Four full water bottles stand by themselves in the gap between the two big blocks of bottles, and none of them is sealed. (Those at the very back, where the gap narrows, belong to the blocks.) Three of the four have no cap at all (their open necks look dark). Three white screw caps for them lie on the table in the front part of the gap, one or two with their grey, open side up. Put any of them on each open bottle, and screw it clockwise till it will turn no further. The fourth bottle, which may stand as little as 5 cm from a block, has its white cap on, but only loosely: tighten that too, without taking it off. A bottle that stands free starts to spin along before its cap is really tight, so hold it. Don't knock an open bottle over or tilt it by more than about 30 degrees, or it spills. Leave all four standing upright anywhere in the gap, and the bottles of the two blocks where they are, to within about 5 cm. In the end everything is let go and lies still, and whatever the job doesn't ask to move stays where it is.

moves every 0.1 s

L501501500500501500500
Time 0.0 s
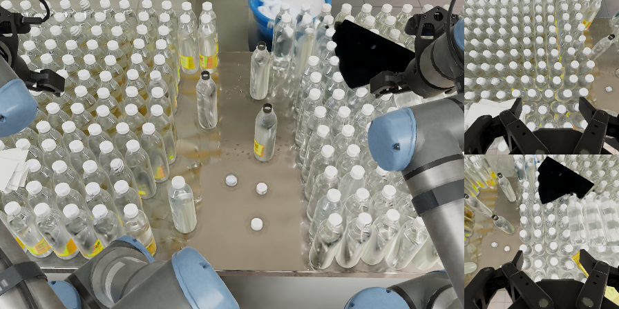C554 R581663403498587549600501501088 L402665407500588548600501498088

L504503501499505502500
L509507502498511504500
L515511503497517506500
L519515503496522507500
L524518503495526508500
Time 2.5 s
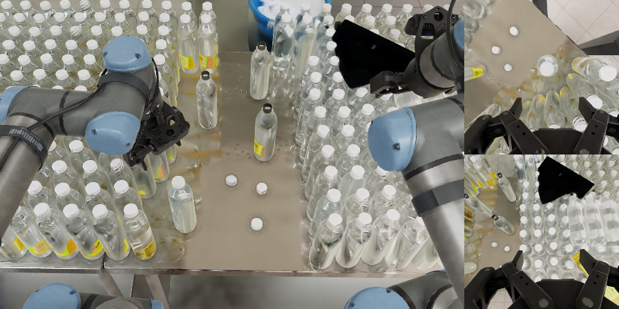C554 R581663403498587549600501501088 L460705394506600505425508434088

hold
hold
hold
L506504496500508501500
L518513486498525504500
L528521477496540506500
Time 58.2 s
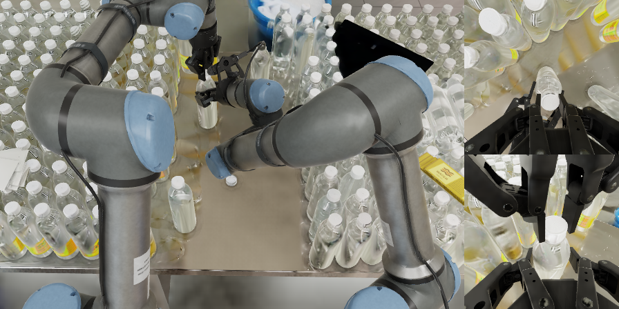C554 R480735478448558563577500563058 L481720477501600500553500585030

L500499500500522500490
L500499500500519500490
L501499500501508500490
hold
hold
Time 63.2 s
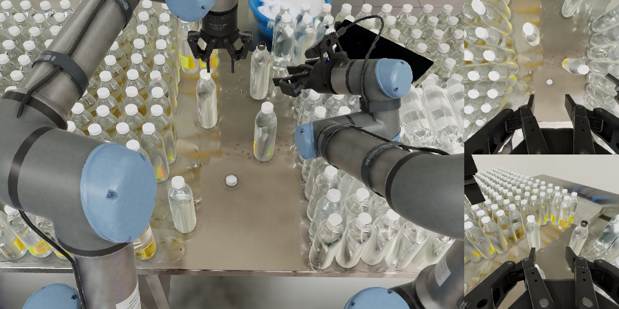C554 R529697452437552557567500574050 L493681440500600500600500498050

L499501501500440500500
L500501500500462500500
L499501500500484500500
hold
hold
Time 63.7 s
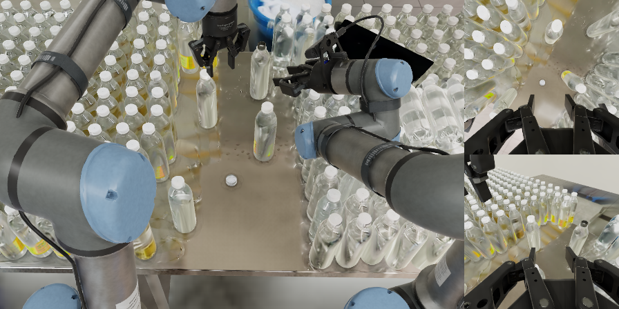C554 R529697452437552557567500574050 L493682440500600500587500549050

hold
L501507501
L506528501
L511557499
L515583493
L515596485
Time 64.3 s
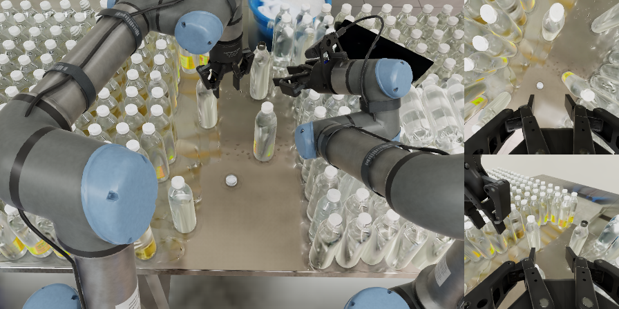C554 R529697452437552557567500574050 L496699440500600500587500549050

L513598477
L508590471
L504573472
L502547479
L501522490
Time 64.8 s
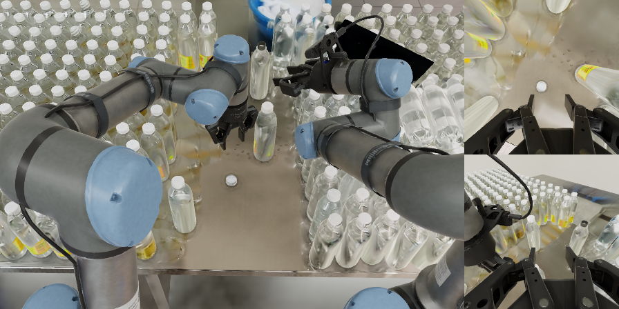C554 R529697452437552557567500574050 L500736428500600500587500549050

L501506497
hold
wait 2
L500518497
L500553490
L498583480
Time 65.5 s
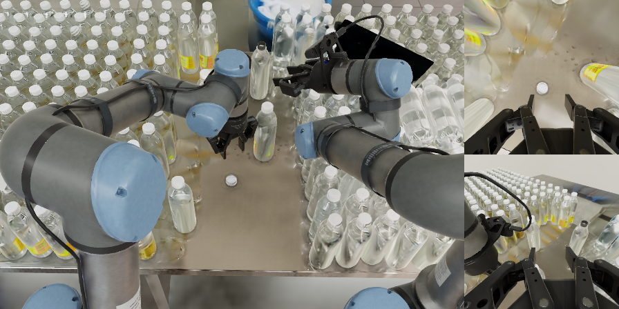C554 R529697452437552557567500574050 L500743427500600500587500549050

L497575478
L497539486
L499510496
hold
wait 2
L500508500
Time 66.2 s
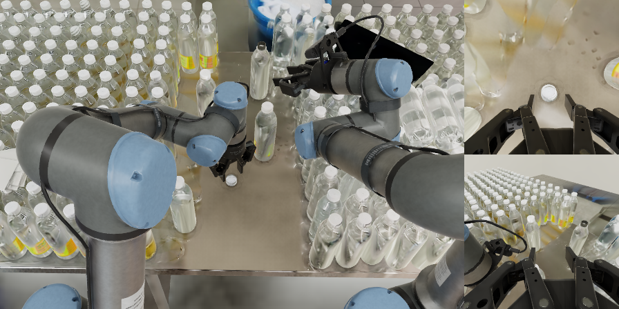C554 R529697452437552557567500574050 L499762421500600500587500549050

L500523500
L500529500
L500519500
L500505500
hold
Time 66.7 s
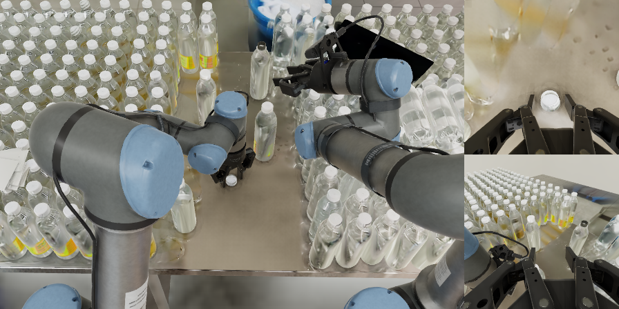C554 R529697452437552557567500574050 L499770421500600500587500549050

hold
hold
L500500500500500500460
L500500500500500500460
L500500500500500500460
L500500500500500500468
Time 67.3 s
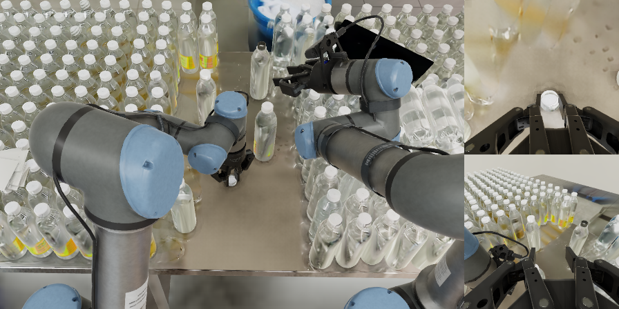C554 R529697452437552557567500574050 L499770421500600500587500549030

L500500500500500500471
L500500500500500500471
L500500500500500500471
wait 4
L500477500
L500455501
L501439503500501498490
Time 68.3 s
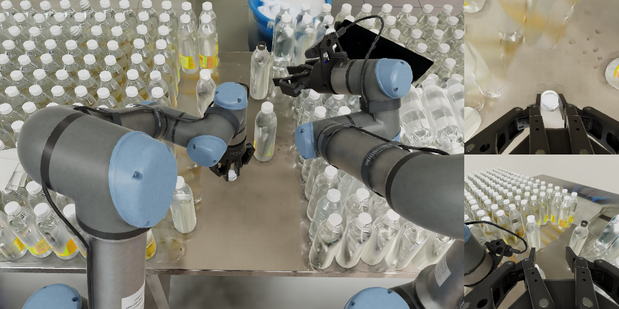C554 R529697452437552557567500574050 L499763421500600499587500549030

L501442503500502497490
L501451503500505490490
L501459503501508485490
L501465504500510481490
L501466504500510481490
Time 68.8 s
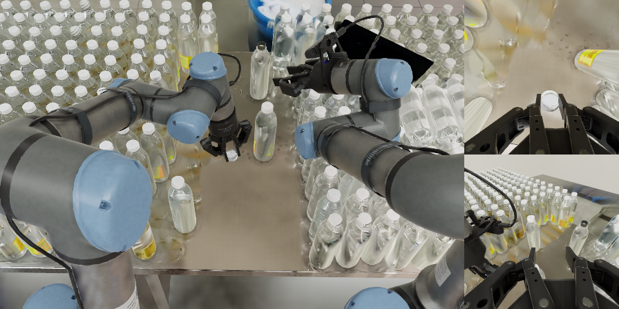C554 R529697452437552557567500574050 L500740422519598498590483540029

L501466504500510481490
L501465503501510481490
L501465503500510481490
L501466504500510481490
L501465505500510481490
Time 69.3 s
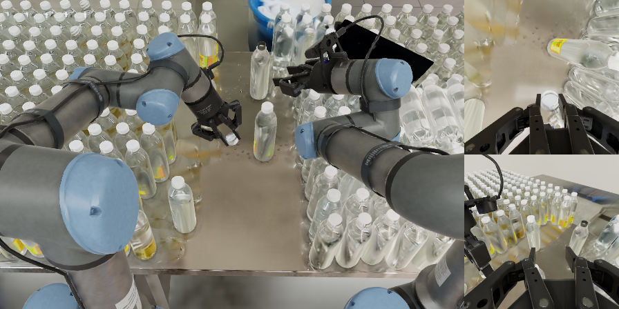C554 R529697452437552557567500574050 L500724424548588492586456527029

L501465505501510481490
L501464505500510480490
L501465506500510480490
L501465507500510481490
L501466507501510481490
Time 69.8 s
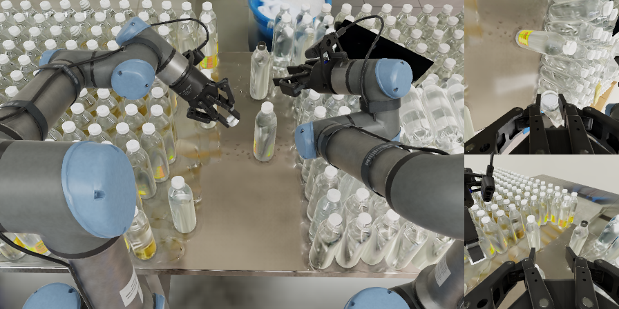C554 R529697452437552557567500574050 L501708426570569483571431515029

L501466507501510481490
L500466506500509481490
L500466507500509481490
L500466507500510481490
L500466508501510480490
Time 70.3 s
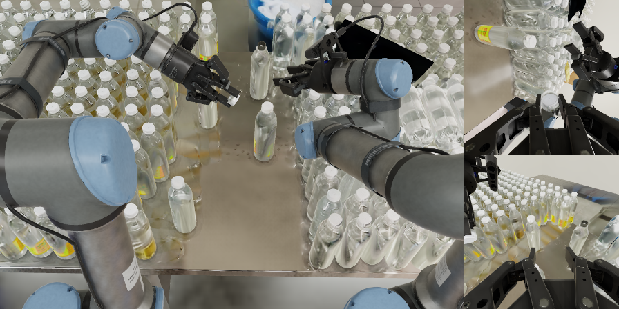C554 R529697452437552557567500574050 L501692429584545470548413506029

L500467508500510481490
L500467509500509480490
L500467509500510481490
L500467509501509480490
L500467509501510481490
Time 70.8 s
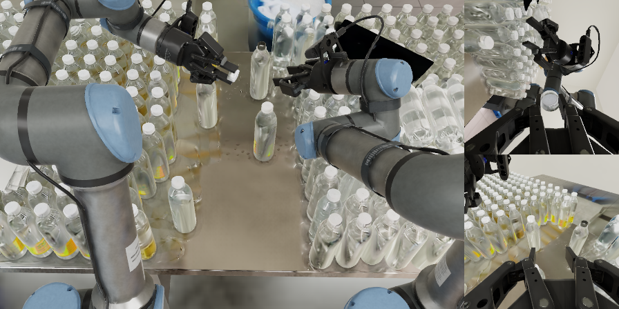C554 R529697452437552557567500574050 L501677432589520458523403502029

L500467508500509481490
L500467508500510481490
L500480505500506487490
L500493503501503494490
hold
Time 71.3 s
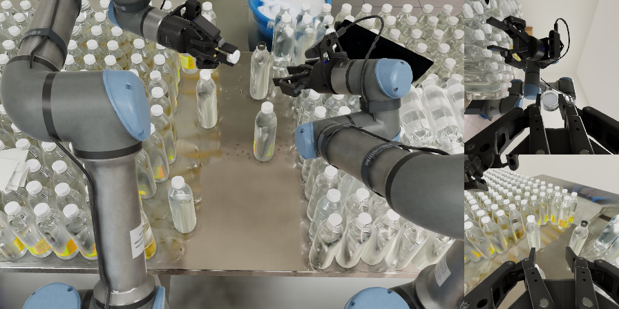C554 R529697452437552557567500574050 L501666435586499448500400501029

hold
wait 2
R498498500501500501500
R492491499503499504500
R483481496506498508500
R475472491509497511500
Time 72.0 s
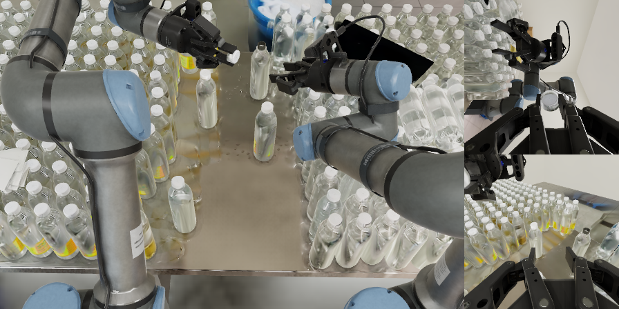C554 R525692451433545559566500575050 L501666435586500448499400500029

R470465485511496514500
R468461479512494516500
R469460473512493516500
R472461469512492516500
R476465467511492515500
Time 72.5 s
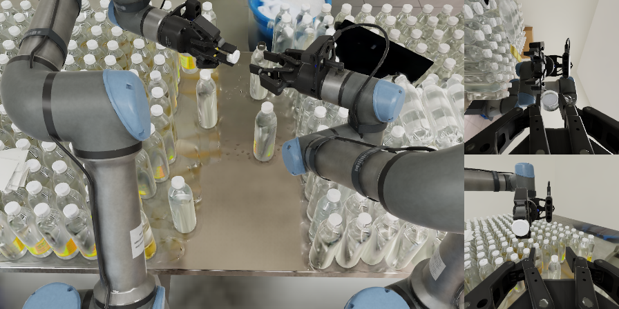C554 R512673440419515557558500581050 L501666435586500448499400500029

R481471468509492513500
R486479473507493510500
R491487482504496506500
R496496492502498503500
R499500498
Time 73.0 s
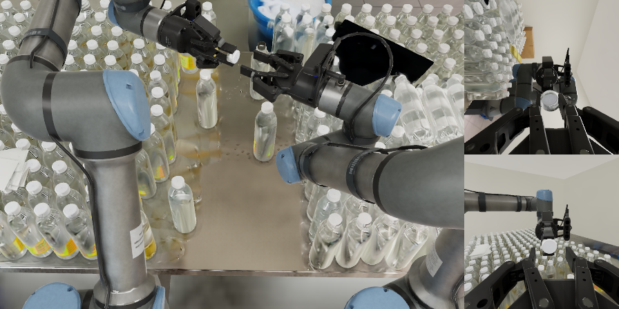C554 R507666431414500552552500586050 L501666435586500448499400500029

hold
hold
hold
R493500505
R478501514
R471502516
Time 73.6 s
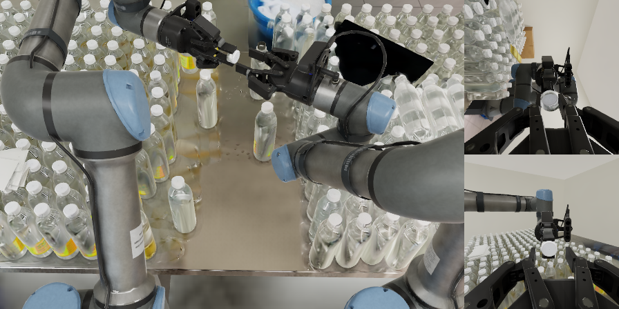C554 R503666434414500552552500586050 L501666435586500448499400500029

R481502510
R494501502
hold
hold
hold
R500500500500500500460
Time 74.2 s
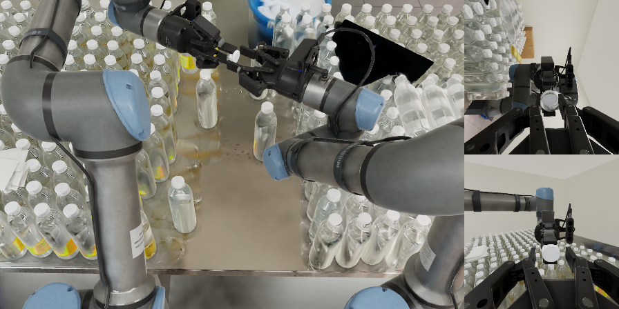C554 R499666435414500552552500586050 L501666435586500448499400500029

R500500500500500500460
R500500500500500500460
R500500500500500500469
R500500500500500500471
R500500500500500500471
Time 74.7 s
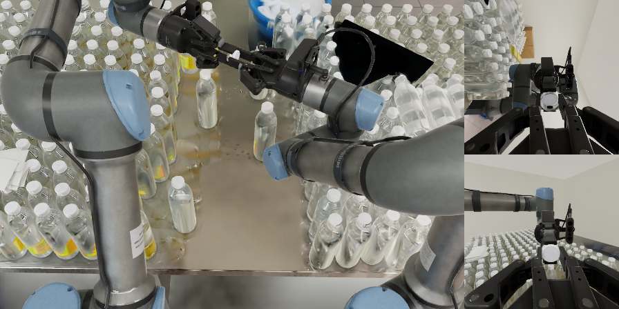C554 R499666436414500552552500586029 L501666435586500448499400500029

R500500500500500500471
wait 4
L500500500500500500540
L500500500500500500540
L498500501500500500540
L496500503500500500540
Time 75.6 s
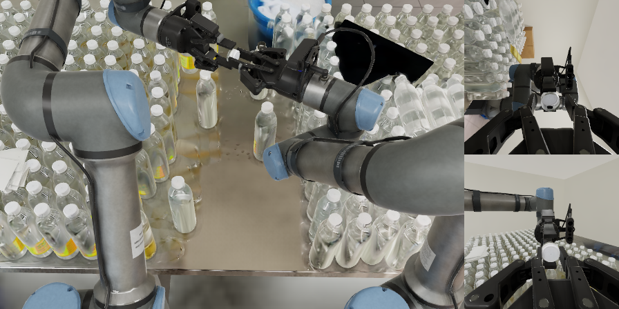C554 R499666436414500552552500586029 L501666435586500448499400500057

L491500505500500500537
L488500507500500500525
R500499500501495493490 L488498506500500500514
R500497499503490487490 L491497505
R501494499505487483490 L493496503503500500500
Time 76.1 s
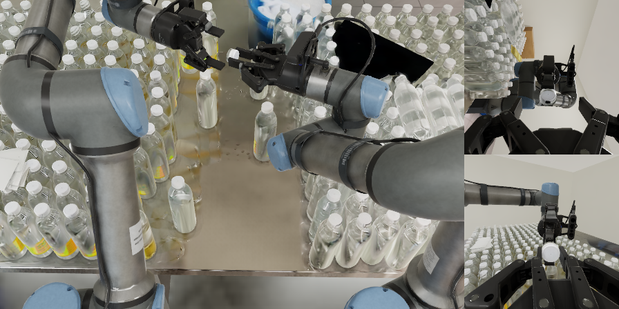C554 R499666435411508545544493589029 L497665437586500448499400500088

R500495499506487483490 L493496504506501500500
R501495499506487483490 L493495504512501499500
R501495499506487483490 L493494503516502499500
R501494499505487484490 L493496503518502498500
R501495499505487483490 L493494503519502499500
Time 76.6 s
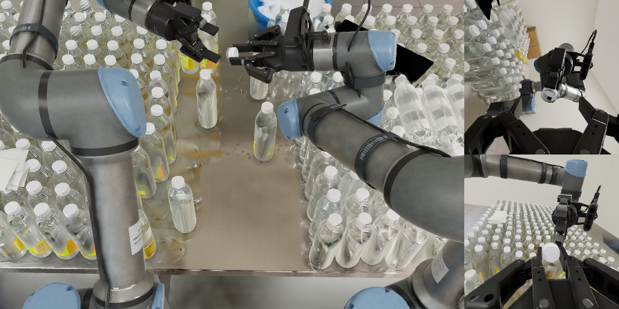C554 R499665435409530527520477595029 L494664439584509447498402479088

R501494499505487483490 L493494503519502498500
R501495499506487483490 L493494503519502499500
R501494499506487484490 L492495503518502499500
R501495499506487483490 L492495503518502499500
R501495499505487483490 L493494503518502498500
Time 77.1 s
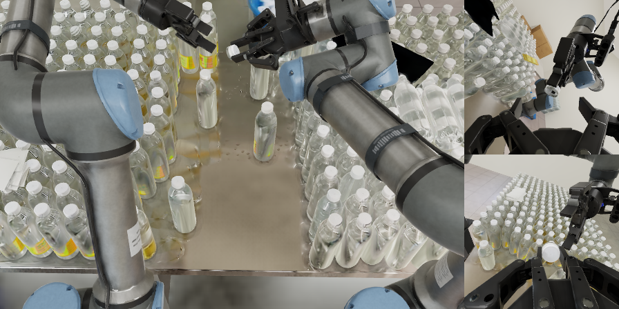C554 R500663435416553512493468594029 L491662441583523449494412452088

R501495499505487483490 L493494503518502498500
R501496499505487484490 L493494503518502499500
R500497500505487483490 L493495503518502499500
R501497500505487483490 L493495503519502499500
R501496500505487483490 L493495503519502498500
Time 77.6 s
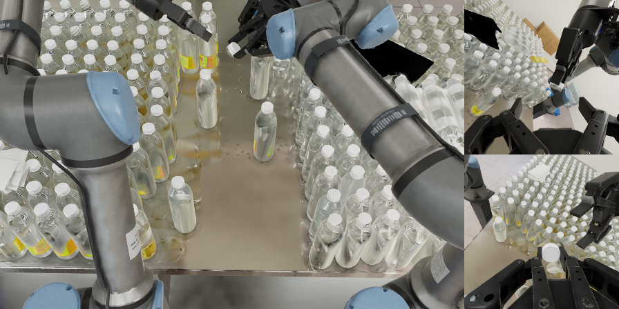C554 R500661434432574501464467587029 L489660443582535455491430429088

R501496500505486483490 L493495503518502498500
R500497500505486483490 L493495503518502498500
R501497500505487483490 L492495503518502499500
R501497500505487483490 L493495503518502499500
R501496501505487483490 L493495503518502499500
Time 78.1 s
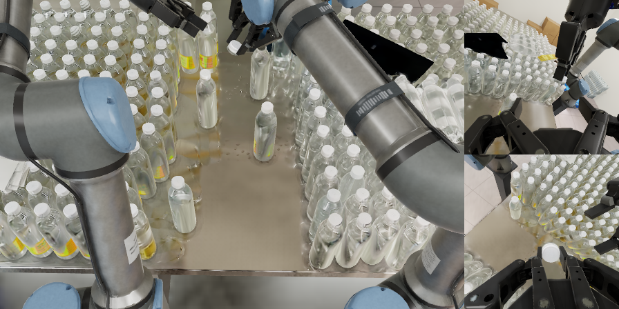C554 R501659434456589495439474574029 L486658445582544464486453413088

R501496501505486483490 L493495503518502498500
R501496501505487483490 L493494503518501498500
R501496501505487483490 L493494504518501498500
R501497501505487483490 L493494504518502499500
R501497501505487483490 L493495504519502499500
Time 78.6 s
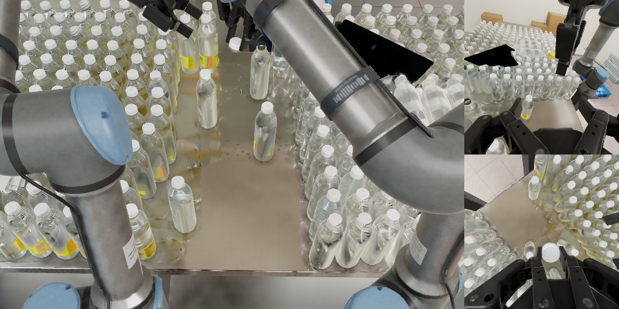C554 R501657434483598496419488558029 L483656447583551475483481403088

R501496500505487483490 L493495503518502499500
R501496501505487483490 L493495503518502498500
R501497501503491489490 L496496502511501499500
R500499501501496496490 L498498501505500500500
hold
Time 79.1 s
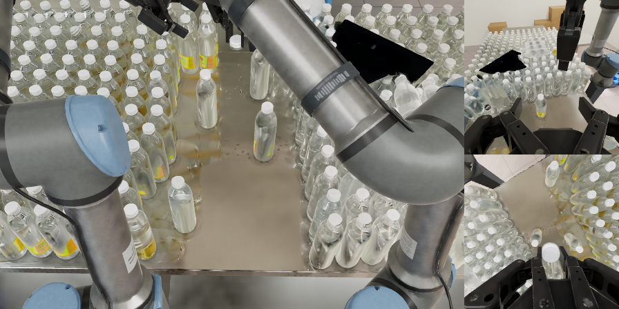C554 R502656434501600499411501545029 L481655448583553483481499402088

hold
hold
hold
R499505509
R498517532
R497534565
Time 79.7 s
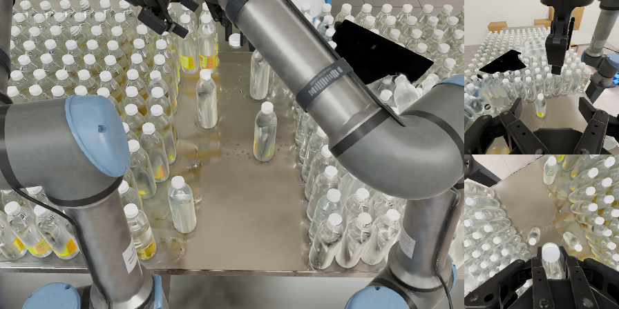C554 R501660441500600499411500545029 L481655448583554484481499402088

R502553593
R512572611
R525586617
R536593613
R542590598
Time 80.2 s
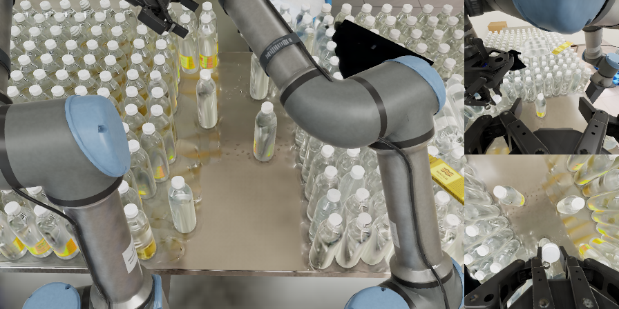C554 R509690486500600499411500545029 L481655448583554484481499402088

R541577575
R529551546
R514524520
R503506505
hold
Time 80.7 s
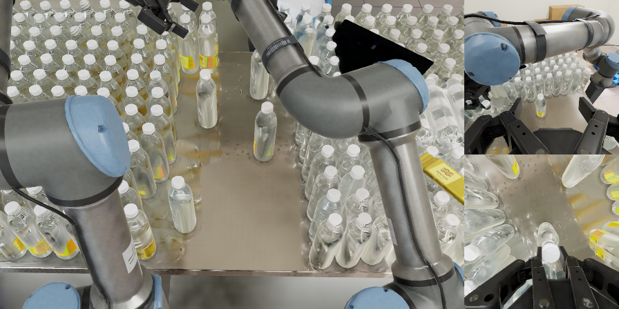C554 R520712506500600499411500545029 L481655448583554484481499402088

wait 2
R501506502
R502518505
R503523506
R502516504
R501505501
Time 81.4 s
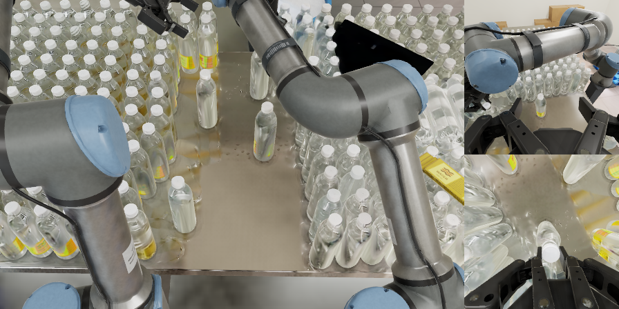C554 R521717508500600499411500545029 L481655448583554484481499402088

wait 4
R500501500
R500502500
R500502500
R500502500501516500490
R500502500501532500490
R500501499500544500490
